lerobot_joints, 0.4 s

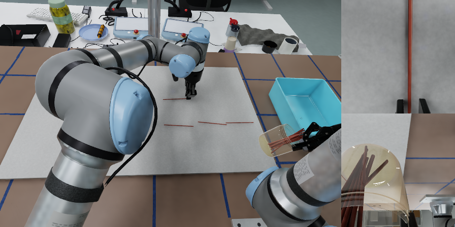R joints 25 -86 121 -66 -69 11, 291 -451 169, -1 87 -50, -100 -1 0, 4. L joints -121 -146 -55 -68 89 -125, 640 -161 29, 1 0 -100, 100 6 1, 18. Camera 4 2 711, 61 -9 -79, -5 -100 7
{"right_j1.pos": 24.9, "right_j2.pos": -85.8, "right_j3.pos": 120.9, "right_j4.pos": -66.2, "right_j5.pos": -68.8, "right_j6.pos": 11.3, "right_grip.pos": 5, "left_j1.pos": -120.5, "left_j2.pos": -145.8, "left_j3.pos": -54.5, "left_j4.pos": -68.3, "left_j5.pos": 89.4, "left_j6.pos": -124.7, "left_grip.pos": 20}

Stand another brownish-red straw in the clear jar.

{"right_j1.pos": 24.9, "right_j2.pos": -85.9, "right_j3.pos": 120.9, "right_j4.pos": -66.2, "right_j5.pos": -68.7, "right_j6.pos": 11.4, "right_grip.pos": 0, "left_j1.pos": -120.7, "left_j2.pos": -146.5, "left_j3.pos": -54.1, "left_j4.pos": -68.2, "left_j5.pos": 89.3, "left_j6.pos": -124.8, "left_grip.pos": 21}
